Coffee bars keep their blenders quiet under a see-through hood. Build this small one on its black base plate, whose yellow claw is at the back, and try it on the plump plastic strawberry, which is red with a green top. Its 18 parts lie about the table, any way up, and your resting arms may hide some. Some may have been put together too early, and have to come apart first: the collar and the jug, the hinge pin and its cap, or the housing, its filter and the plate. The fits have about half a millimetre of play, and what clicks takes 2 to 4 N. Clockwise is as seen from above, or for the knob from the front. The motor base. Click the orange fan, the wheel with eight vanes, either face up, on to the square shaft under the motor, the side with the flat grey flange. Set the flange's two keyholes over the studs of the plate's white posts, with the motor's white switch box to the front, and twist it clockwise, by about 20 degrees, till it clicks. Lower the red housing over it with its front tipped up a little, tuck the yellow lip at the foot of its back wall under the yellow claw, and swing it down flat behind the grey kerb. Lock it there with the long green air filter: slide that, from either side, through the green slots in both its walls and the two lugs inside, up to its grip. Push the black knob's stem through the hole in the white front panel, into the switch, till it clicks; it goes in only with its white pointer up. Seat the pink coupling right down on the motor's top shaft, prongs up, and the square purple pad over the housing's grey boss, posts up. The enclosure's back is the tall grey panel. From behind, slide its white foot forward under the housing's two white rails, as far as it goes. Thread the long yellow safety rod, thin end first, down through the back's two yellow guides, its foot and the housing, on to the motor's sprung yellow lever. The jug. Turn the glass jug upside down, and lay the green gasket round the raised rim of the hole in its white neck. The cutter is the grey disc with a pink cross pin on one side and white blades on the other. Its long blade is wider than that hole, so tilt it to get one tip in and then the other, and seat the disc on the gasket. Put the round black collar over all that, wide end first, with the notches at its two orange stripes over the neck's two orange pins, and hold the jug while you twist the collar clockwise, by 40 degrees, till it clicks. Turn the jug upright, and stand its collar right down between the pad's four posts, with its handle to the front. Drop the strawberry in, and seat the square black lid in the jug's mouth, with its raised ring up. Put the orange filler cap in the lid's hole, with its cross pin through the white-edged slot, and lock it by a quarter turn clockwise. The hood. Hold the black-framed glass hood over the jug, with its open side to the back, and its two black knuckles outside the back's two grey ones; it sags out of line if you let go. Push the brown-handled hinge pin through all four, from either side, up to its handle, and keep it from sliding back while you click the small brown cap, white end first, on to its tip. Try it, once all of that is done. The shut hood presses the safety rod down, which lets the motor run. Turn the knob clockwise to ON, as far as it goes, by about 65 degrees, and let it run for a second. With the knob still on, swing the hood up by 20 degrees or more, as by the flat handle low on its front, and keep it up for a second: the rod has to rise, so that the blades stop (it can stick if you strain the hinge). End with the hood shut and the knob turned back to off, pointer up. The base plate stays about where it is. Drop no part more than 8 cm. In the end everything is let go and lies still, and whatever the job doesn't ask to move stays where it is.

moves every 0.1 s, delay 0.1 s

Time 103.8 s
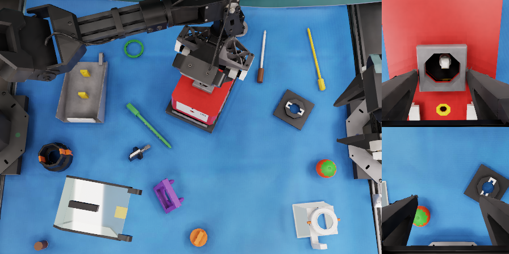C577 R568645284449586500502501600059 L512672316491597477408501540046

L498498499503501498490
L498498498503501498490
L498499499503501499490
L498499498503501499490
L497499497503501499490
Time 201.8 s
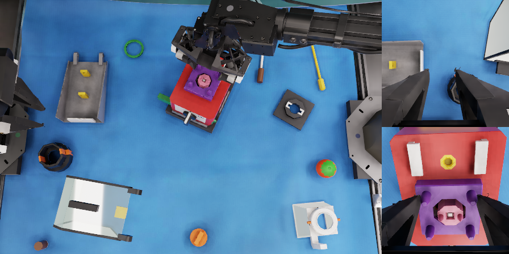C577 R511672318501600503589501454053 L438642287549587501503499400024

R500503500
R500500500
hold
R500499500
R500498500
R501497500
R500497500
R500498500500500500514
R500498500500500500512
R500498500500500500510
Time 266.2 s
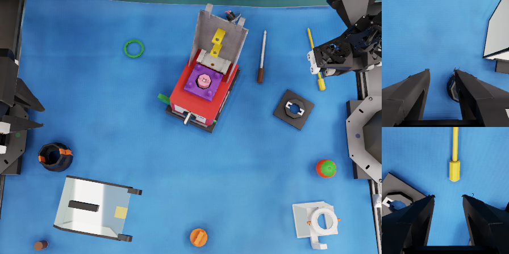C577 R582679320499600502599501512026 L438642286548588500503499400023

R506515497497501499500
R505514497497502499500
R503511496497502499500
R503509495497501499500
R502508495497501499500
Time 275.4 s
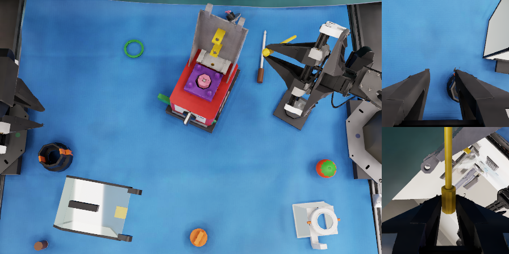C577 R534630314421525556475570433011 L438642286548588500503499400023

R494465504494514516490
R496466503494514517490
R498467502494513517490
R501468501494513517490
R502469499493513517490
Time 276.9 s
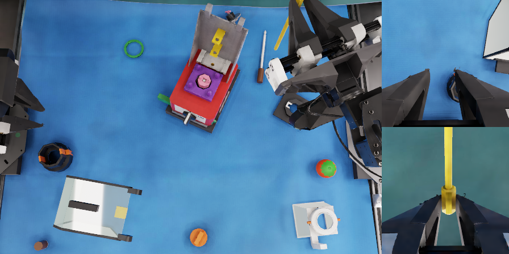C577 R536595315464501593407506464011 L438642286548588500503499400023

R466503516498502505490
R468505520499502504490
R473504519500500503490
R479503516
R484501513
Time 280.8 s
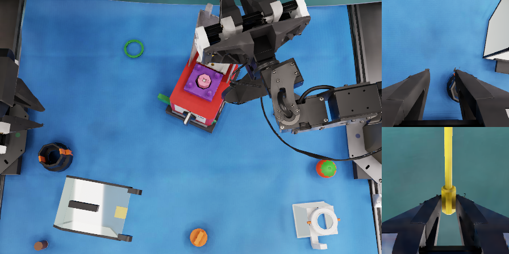C577 R516602328467502595405499467011 L438642286548588500503499400023

hold
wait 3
R499501499
R499503499
R500504499
R500504499
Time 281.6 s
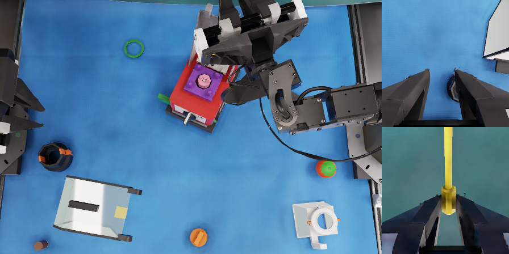C577 R516604328468503595405500468011 L438642286548588500503499400023

R500503499
hold
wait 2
R500501498
R499502498501499500490
R499503498
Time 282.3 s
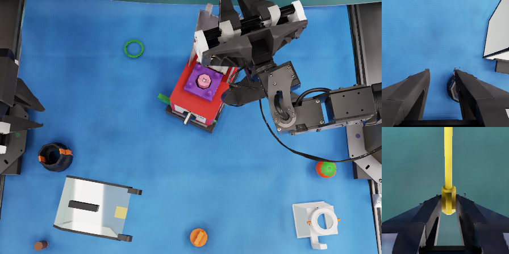C577 R516605328468503595405500468011 L438642286548588500503499400023

R499504499
R499505499
R499508500
R499509500
R499512500
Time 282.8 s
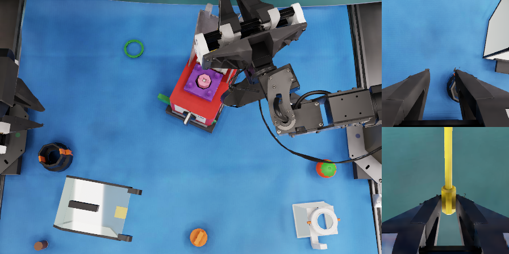C577 R516605328467500594406500467011 L438642286548588500503499400023

R500500500500500500490
hold
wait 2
R499498500498500499490
R499494501497500499490
R499494501
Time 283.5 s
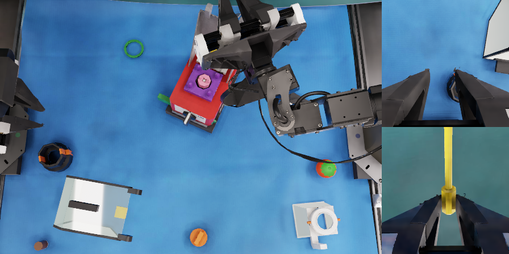C577 R515605328467501594406500467011 L438642286548588500503499400023

R499493501
R500492501
R501492501
R501492501
R501492501
R500493501
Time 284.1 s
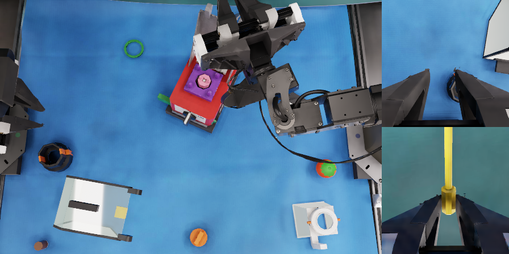C577 R515606328467503594406501467011 L438642286548588500503499400023

R501494501
R501495501
R501497501
hold
hold
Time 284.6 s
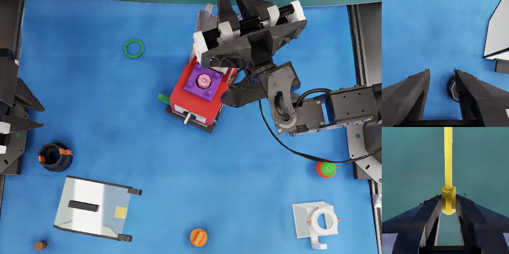C577 R515604328466502594406500466011 L438642286548588500503499400023

hold
R500501500
R500503500
R500504500
R500505500
R500505500
R500505500
R500506500
R500506500
R500505500
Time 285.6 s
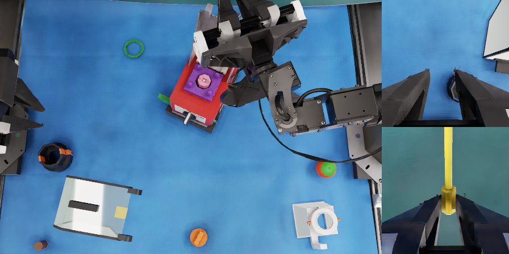C577 R515604328466502594406499466011 L438642286548588500503499400023

R500504501
R500503501
R500502500
R500502500
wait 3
R499502500
R499503500
R500504500
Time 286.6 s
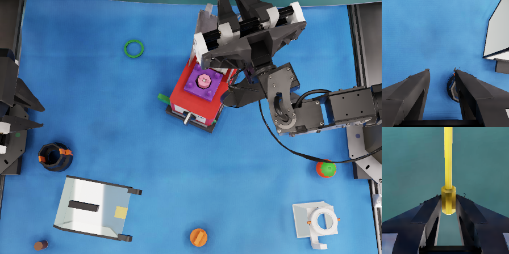C577 R515605328466502594406500466011 L438642286548588500503499400023

R500504500
R500506500
R500507500
R500507500
R499507500
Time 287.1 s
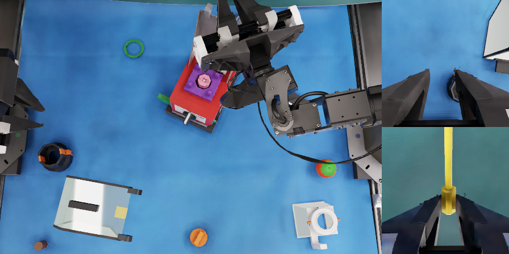C577 R515607328466502594406500466011 L438642286548588500503499400023

R500508500
R500506500
R500507500
R500508500
R500507500
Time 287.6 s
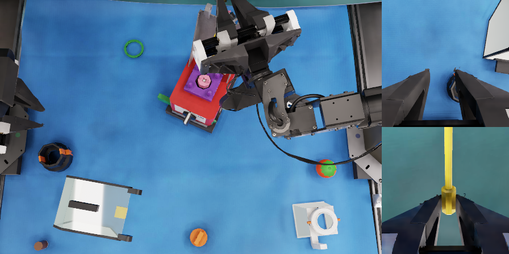C577 R515610328466502594406500466011 L438642286548588500503499400023

R500507500
R500507500
R500507500
R500507500
R500508500
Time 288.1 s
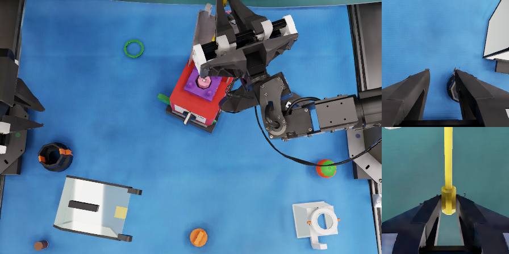C577 R515613328466502594406500466011 L438642286548588500503499400023

R500506500
R500506500
R500507500
R500507500
R500507500
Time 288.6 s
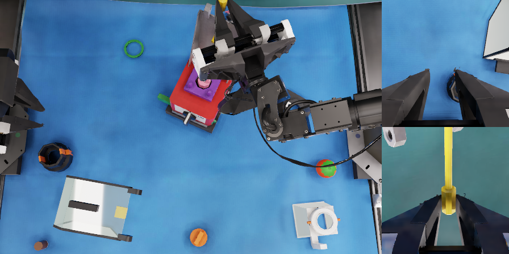C577 R515616328466502594406500466011 L438642286548588500503499400023

R500507500
R500507500
R500507500
R500507500
R500506500
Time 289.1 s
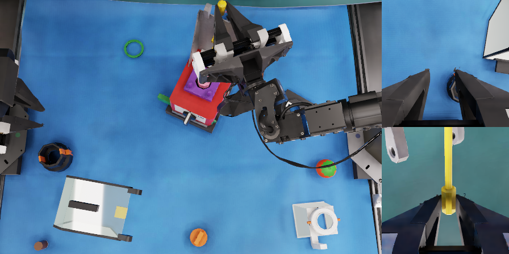C577 R515619328466502594406500466011 L438642286548588500503499400023

R500507500500501500490
R500508500
R500507500
R501507500
R501508500
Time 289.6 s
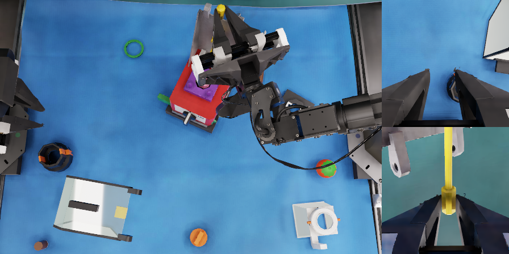C577 R515622328467502594406500467011 L438642286548588500503499400023

R500507500
R500507500
R500507500
R501507500
R501507500
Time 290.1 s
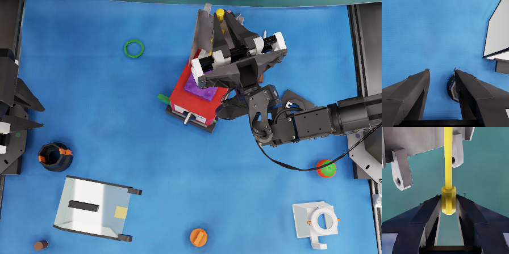C577 R515625328467502594406500467011 L438642286548588500503499400023

R500508500
R500507500
R500507500
R501507500
R501507500
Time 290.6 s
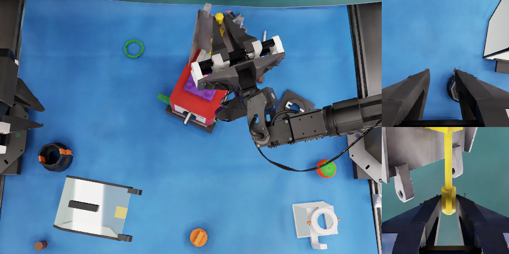C577 R515628328467502594406500467011 L438642286548588500503499400023

R501507500
R500507500
R500507500
R501507500
R501508500
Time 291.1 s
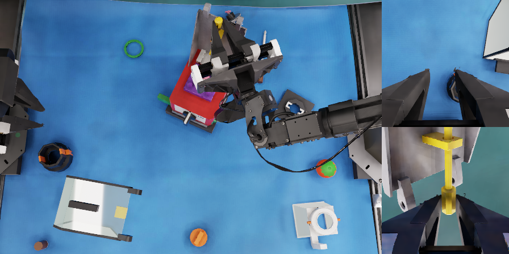C577 R515631328467502594406500467011 L438642286548588500503499400023

R501506500
R501507500
R500508500
R500507500
R501507500
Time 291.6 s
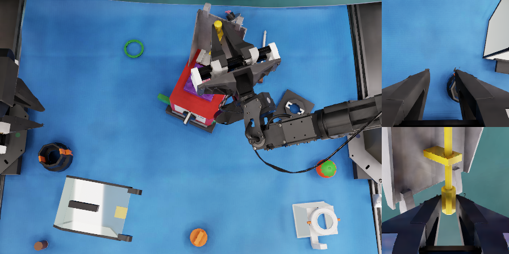C577 R515634328467502594406500467011 L438642286548588500503499400023

R501507500
R501507500
R501505500
R501503500
hold
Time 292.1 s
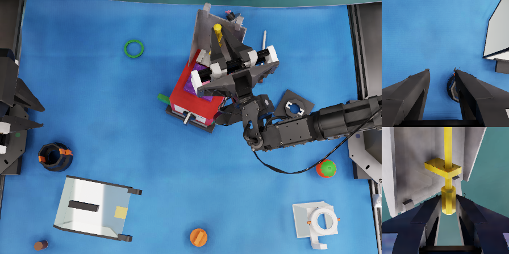C577 R515637328467502594406500467011 L438642286548588500503499400023

hold
hold
R501501500500500500514
R501500500500500500512
R501501500500500500509
hold
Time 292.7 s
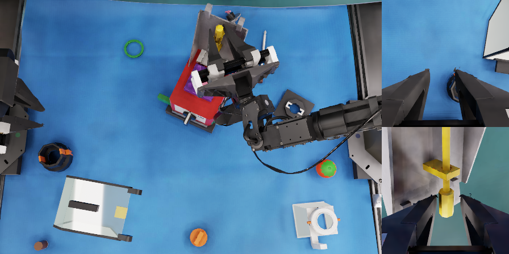C577 R515637328467502594406500467022 L438642286548588500503499400023

hold
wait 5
R505500486
R510500472
R511499466
R500498462499493499540
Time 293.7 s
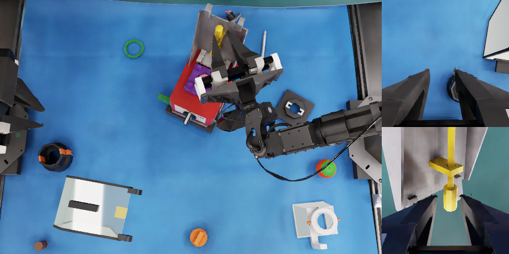C577 R517638323468502595405501468022 L438642286548588500503499400023

R492497462498488497540
R482496465498483495531
R476497468498480494512
R473496469499479494500
R474496468500479494500
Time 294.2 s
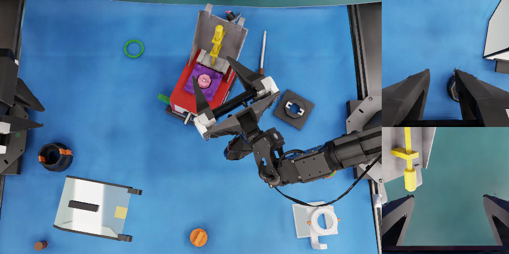C577 R511639308449507586415506448066 L438642286548588500503499400023

R476495465501478494500
R477495463501478494500
R479495462502478493500
R481495461502478493500
R484495459503478493500
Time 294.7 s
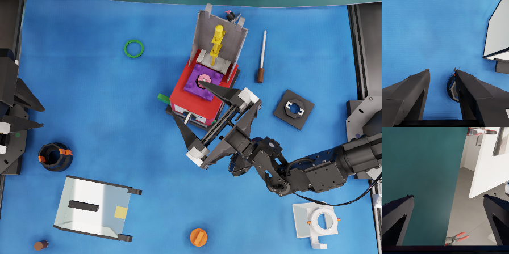C577 R500640294426513566436516425066 L438642286548588500503499400023

R487494458504478494500
R490495458505478494500
R492495457505478494500
R494495457505479494500
R496496457505479494500
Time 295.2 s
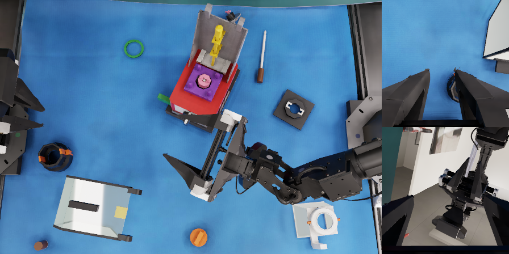C577 R494641277410520540466528410066 L438642286548588500503499400023

R499497457506479494500
R502496457507479494500
R504497457507479494500
R506497458507479495500
R509498459508479495500
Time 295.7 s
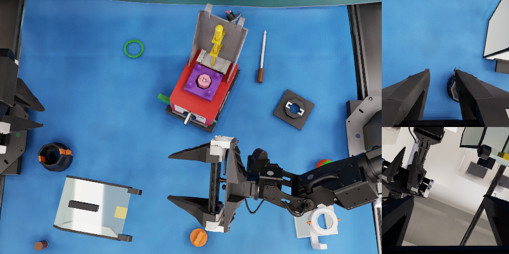C577 R493642259405528513499539408066 L438642286548588500503499400023

R511498460509479495500
R514499461509479495500
R515499462509480495500
R511497475505487498500
R511496478505488498500
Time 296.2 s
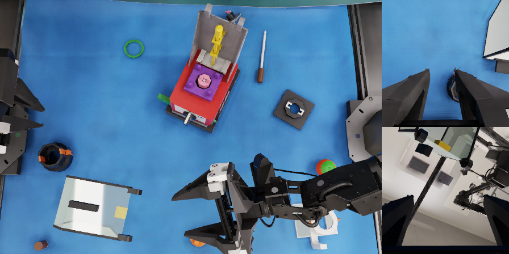C577 R498645243408537489529549418066 L438642286548588500503499400023

R512497479505488498500
R512497479505488498500
R509496484503491499500
R508495487503492500500
R508495489503493500500
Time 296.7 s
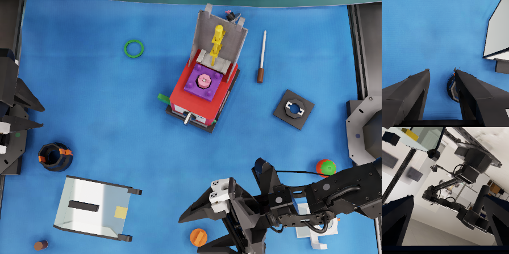C577 R501647236412542478543553427066 L438642286548588500503499400023

R508495489503494500500
R507495489502494500500
R507495490502494500500
R507495490502495500500
R507495490502495500500
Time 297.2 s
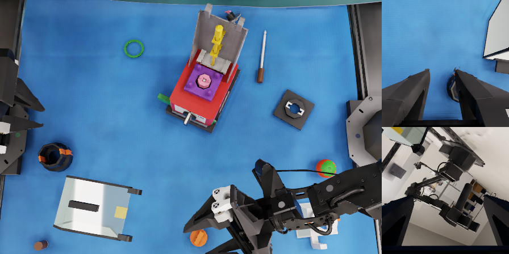C577 R504648232415545473550555433066 L438642286548588500503499400023

R505494491501496500500
R503493494
R502492497
R501491497
R500491497
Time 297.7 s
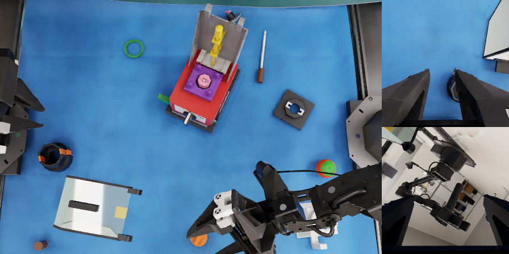C577 R505649231416547471553556436066 L438642286548588500503499400023

R501492497
R500493497
R500495497
R499497498
R499496499
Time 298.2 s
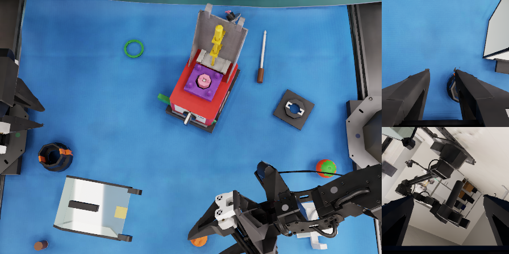C577 R506648230416546471553556437066 L438642286548588500503499400023

R499497500
R499498500
R499499500
hold
hold
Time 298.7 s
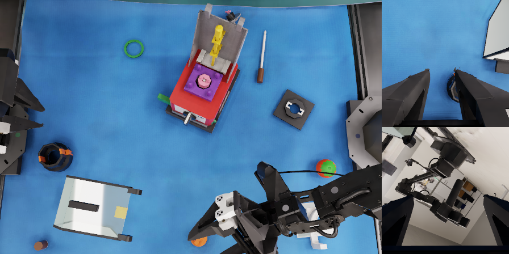C577 R506647230416546470553556437066 L438642286548588500503499400023

hold
hold
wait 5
R508504492504493498500
R516506483508487497500
R524509479510482496500
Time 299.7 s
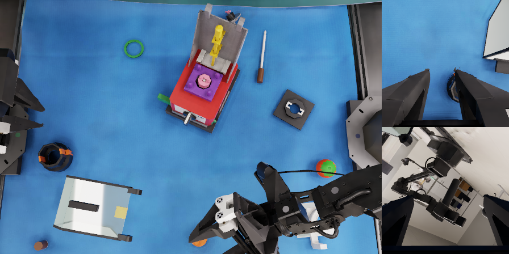C577 R507648229418547468556557440066 L438642286548588500503499400023

R527510477511481495500
R529511479512480495500
R530512481512480495500
R531512484512480496500
R532512486512481495500
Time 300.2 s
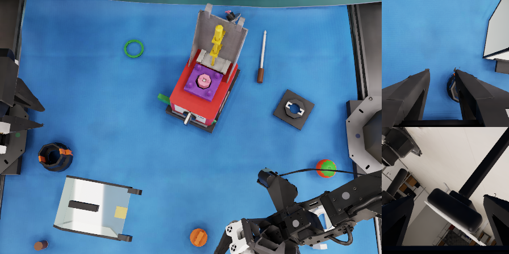C577 R518652220432559456573561469066 L438642286548588500503499400023

R533514489512482495500
R534516491513481495500
R535516494514481495500
R536517497514481494500
R536517501515481494500
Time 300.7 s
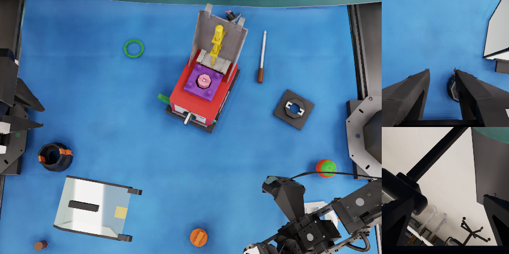C577 R531656215449571451581559501066 L438642286548588500503499400023

R536518503515481495500
R535516506515482495500
R535516507515482495500
R535517511515482494500
R535516513516482494500
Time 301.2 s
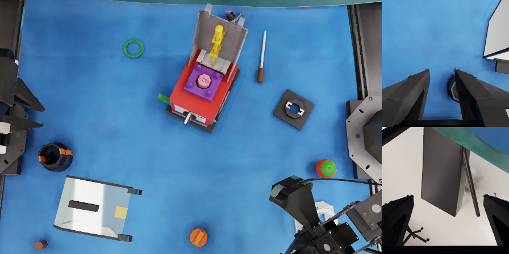C577 R544660216466583456579551535066 L438642286548588500503499400023

R535515516516482494500
R534514517516482494500
R532513520516483494500
R532513522517483494500
R531512524517483494500
